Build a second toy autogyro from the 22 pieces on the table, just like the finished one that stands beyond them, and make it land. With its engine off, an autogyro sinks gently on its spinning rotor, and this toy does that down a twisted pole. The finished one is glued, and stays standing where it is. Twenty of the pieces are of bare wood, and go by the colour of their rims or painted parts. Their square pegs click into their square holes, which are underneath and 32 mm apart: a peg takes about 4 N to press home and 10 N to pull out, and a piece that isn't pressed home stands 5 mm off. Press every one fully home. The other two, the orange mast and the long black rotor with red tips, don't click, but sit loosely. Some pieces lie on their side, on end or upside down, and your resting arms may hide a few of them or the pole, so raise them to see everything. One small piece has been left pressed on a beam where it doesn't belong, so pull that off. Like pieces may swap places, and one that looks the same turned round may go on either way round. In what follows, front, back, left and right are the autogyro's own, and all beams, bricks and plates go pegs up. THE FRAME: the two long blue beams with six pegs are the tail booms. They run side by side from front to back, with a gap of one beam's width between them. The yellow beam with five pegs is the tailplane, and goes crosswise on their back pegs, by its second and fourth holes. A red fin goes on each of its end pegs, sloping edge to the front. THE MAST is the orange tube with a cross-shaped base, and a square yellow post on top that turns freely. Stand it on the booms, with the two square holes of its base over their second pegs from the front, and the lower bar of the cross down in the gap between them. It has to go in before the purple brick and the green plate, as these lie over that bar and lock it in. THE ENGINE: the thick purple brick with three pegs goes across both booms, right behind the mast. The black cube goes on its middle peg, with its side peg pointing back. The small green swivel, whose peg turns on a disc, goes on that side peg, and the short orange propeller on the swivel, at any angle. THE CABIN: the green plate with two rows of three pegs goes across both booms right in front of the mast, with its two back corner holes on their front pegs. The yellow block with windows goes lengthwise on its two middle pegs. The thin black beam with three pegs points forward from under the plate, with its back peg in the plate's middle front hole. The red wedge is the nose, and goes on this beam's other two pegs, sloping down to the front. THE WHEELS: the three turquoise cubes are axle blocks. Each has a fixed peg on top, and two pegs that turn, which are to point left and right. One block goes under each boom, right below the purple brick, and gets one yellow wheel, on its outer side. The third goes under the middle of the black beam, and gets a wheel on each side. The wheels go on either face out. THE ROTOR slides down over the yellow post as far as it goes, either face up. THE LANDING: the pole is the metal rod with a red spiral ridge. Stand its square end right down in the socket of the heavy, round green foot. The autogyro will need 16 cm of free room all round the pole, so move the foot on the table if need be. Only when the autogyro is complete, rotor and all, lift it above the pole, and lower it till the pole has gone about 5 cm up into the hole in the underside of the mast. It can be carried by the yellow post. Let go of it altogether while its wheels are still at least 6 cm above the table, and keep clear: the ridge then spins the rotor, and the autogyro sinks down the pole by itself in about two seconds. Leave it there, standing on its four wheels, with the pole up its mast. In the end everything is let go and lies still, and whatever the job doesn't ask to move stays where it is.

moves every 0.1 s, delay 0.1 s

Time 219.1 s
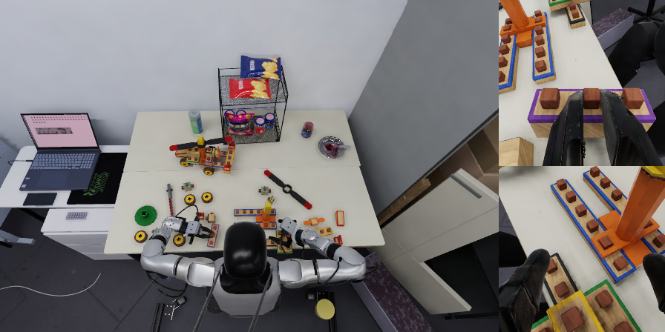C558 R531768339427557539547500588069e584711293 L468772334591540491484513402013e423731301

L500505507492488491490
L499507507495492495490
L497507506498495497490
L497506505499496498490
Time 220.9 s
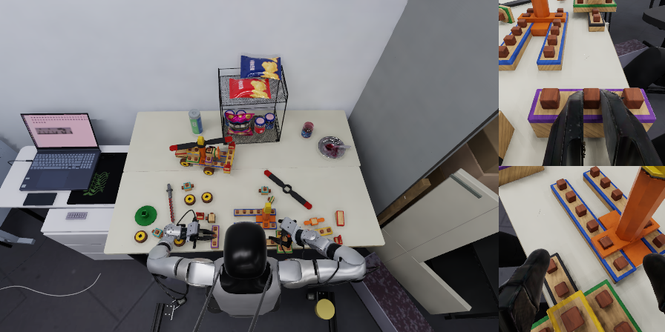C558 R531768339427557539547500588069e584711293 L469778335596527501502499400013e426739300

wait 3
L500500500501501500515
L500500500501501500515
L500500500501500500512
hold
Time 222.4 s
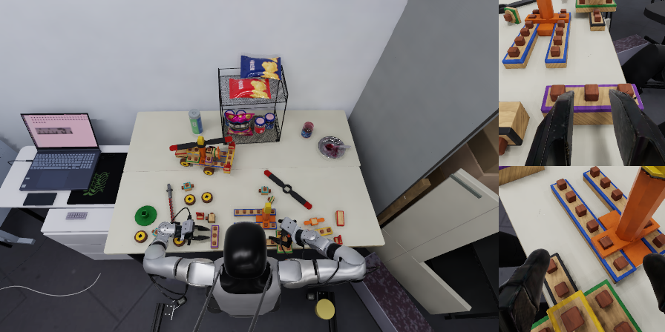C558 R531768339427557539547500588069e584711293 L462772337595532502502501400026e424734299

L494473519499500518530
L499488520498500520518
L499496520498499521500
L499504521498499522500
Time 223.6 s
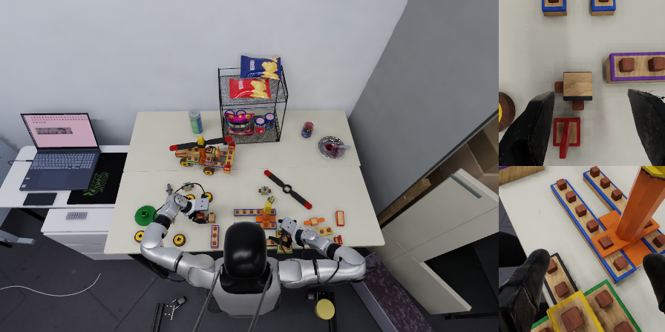C558 R531768339427557539547500588069e584711293 L460771354558582499500499400056e424720310

L497506509501499506500
L498505509502499506500
L499505509502499505500
L499505509502499505500
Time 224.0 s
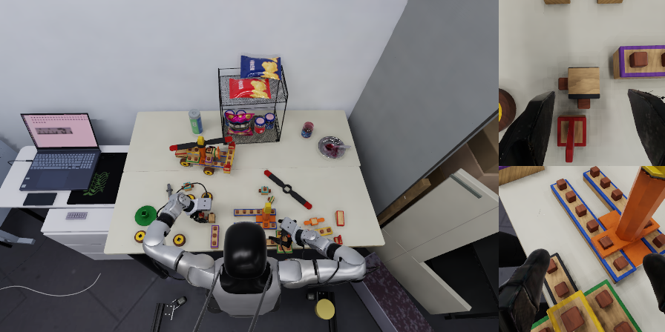C558 R531768339427557539547500588069e584711293 L460774356553585499501498400056e425721312

L499502508502500504500
L498500507502500503500
L499498505
L500497505
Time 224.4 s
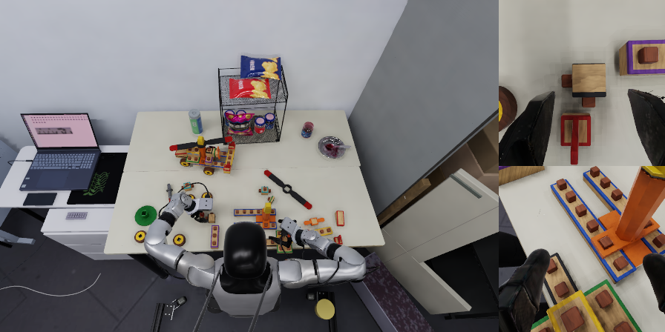C558 R531768339427557539547500588069e584711293 L460775357549587499500499400056e426722313

L500497505
L500497505
L500497503
L500498502
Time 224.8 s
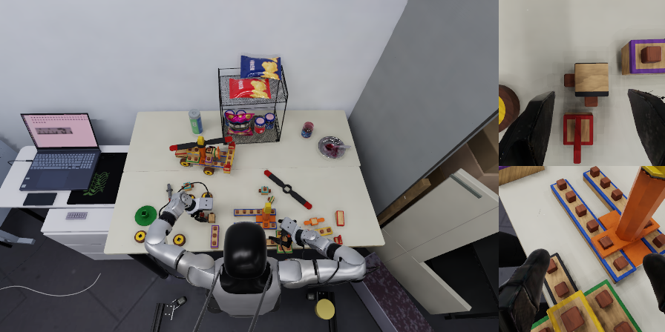C558 R531768339427557539547500588069e584711293 L460775357549587500500499400056e426722313

L501498502
L500499501
hold
hold
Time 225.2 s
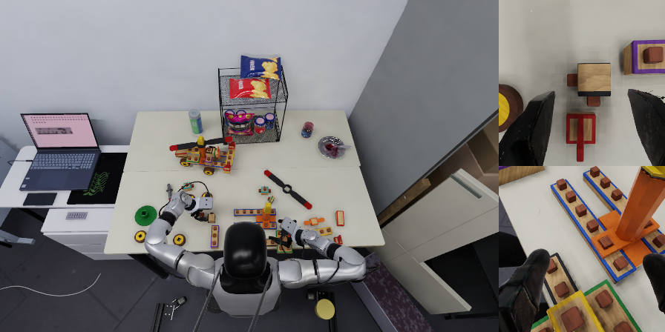C558 R531768339427557539547500588069e584711293 L460775358549587500501500400056e426722313

hold
L501506501
L503512501
L505519501
L505523500
L505522499
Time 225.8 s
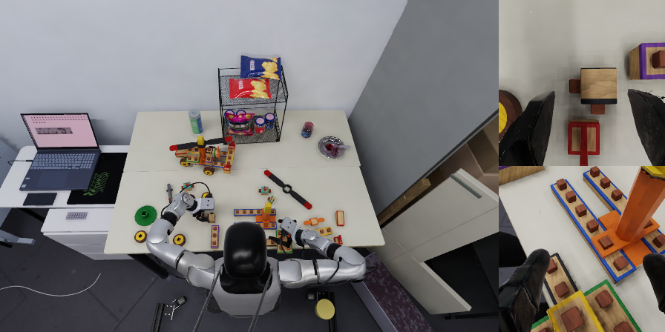C558 R531768339427557539547500588069e584711293 L462778359549587501501501400056e427724314

L504519499
L503514498
L502510498
L500507498
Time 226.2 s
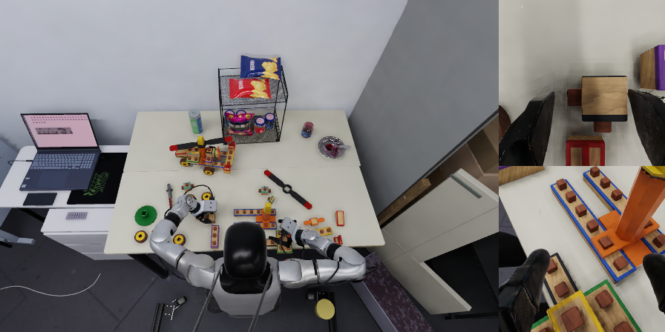C558 R531768339427557539547500588069e584711293 L463784359549587501501501400056e429727315

L500505498
L500504497
L501504497
L501503497499500500460
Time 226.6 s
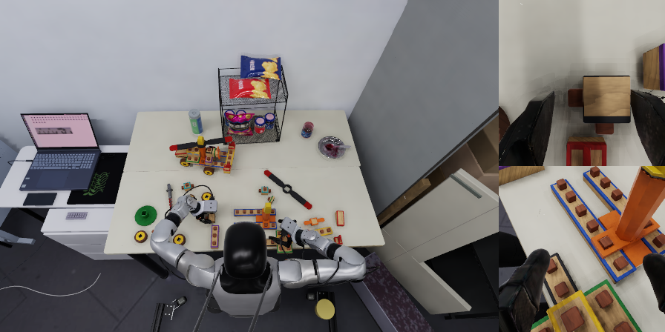C558 R531768339427557539547500588069e584711293 L463785359549587501501501400056e429728316

L500502498499500500460
L500501498499500500460
L499501499499499500460
L500501499499499500460
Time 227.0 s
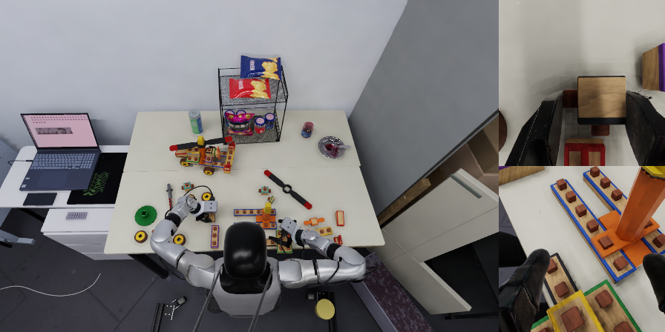C558 R531768339427557539547500588069e584711293 L463785359549587501501501400042e429728315

L499501499499500500460
L499493499
L500484499
L506468493499499497490
L516454489500499493490
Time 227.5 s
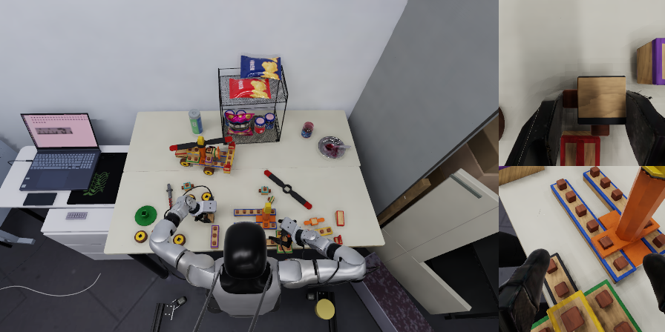C558 R531768339427557539547500588069e584711293 L462783358548588500502499400042e428726315

L526451480499497492490
L533454473499495494490
L535469469501495498490
L535482468502495501490
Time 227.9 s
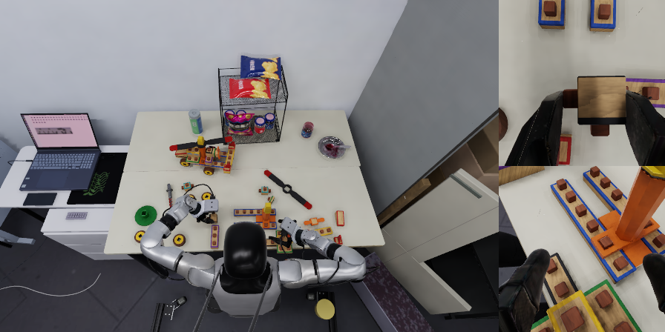C558 R531768339427557539547500588069e584711293 L469768351552585502508498400042e424718310

L530491471503496503490
L527501473504496503490
L525510473505497503490
L523514475505497502490
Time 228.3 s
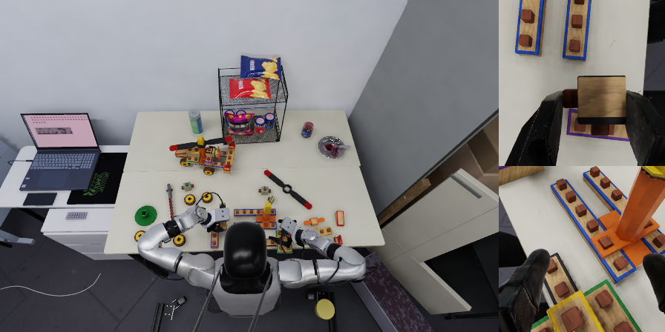C558 R531768339427557539547500588069e584711293 L479766341549587509514502401042e424716309

L520520477499494500490
L516524481494492498490
L513523485492491497490
L508521491496494499490
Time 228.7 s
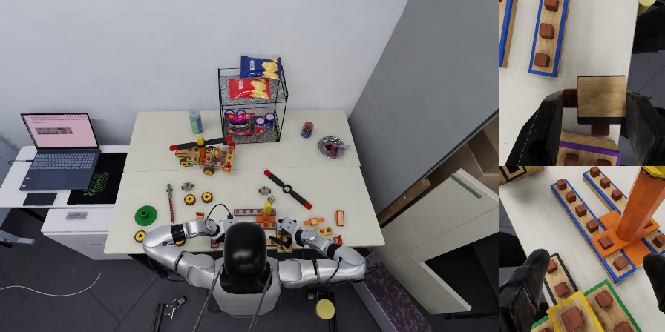C558 R531768339427557539547500588069e584711293 L486774334549586510521500402042e425722312

L504519496499496500490
L503516497501498501490
L502513500502498501490
L503510500
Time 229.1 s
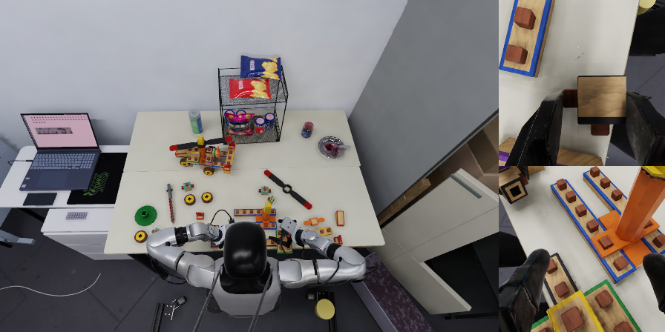C558 R531768339427557539547500588069e584711293 L488780331548587510526497404042e427728312

L502509500502499500490
L503508499
L503507499502499500490
L503507499
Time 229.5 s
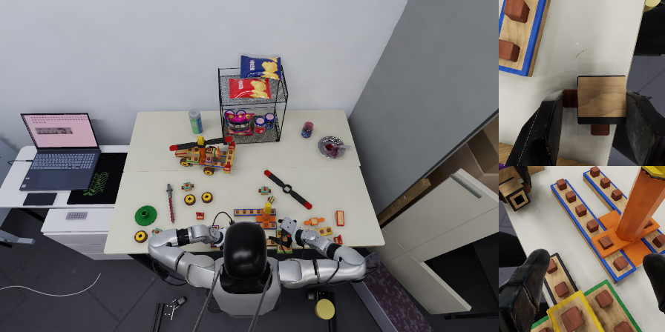C558 R531768339427557539547500588069e584711293 L488784331547587512528498404042e427730312

L503505499
L502503499
L502502500
L501502499
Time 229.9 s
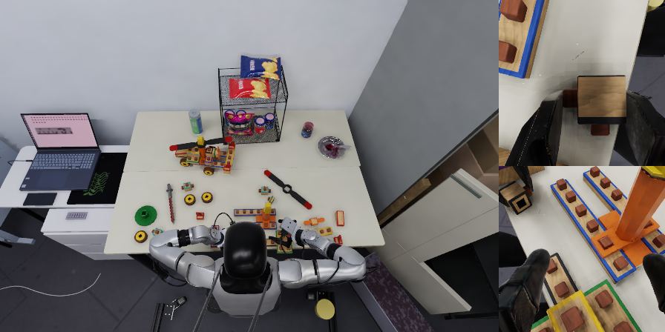C558 R531768339427557539547500588069e584711293 L489785331547587513528499404042e428731312

L501502499
L501501499
L501501498
L501502499
L501502499
L501501499
L501501499
L501501498
L501502498
L501502499
L501501499500500500515
L501501498500500500515
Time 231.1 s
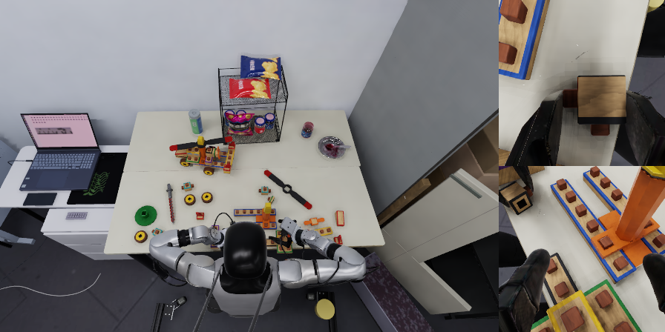C558 R531768339427557539547500588069e584711293 L489785331547587514528500404042e428731312

L501501498500500500513
L501500498
L501499498
hold
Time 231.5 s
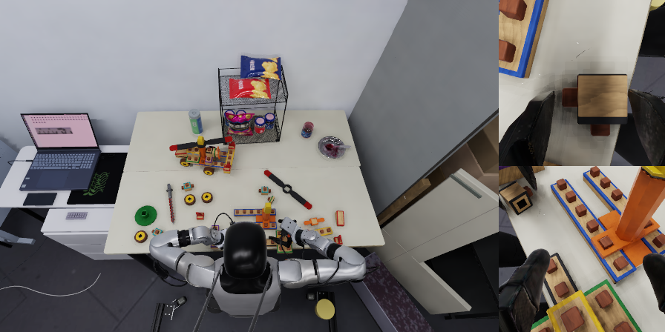C558 R531768339427557539547500588069e584711293 L489786331547587514529500404056e428732312

hold
L497490499
L493480499
L493468498501505496500
